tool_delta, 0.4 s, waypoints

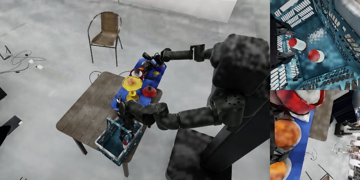R 52 1045 1161, -73 67 12, 16 0 99, 81. L -67 1102 495, -11 94 -33, 86 26 45, 57. Camera 1192, 0 75 66, 100 0 0

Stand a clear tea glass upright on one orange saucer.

R500500500500500500459 L499498511500500494499
